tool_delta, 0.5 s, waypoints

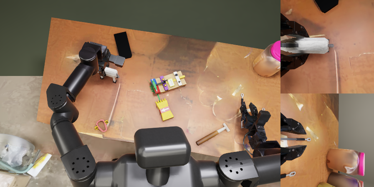R 617 1249 362, 14 50 86, 99 0 -16, 32. L -192 1229 559, 0 100 1, -30 1 -95, 42. Camera 1315, 1 95 32, 100 -1 0

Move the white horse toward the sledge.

R500500500500500500501 L500500437500500500458
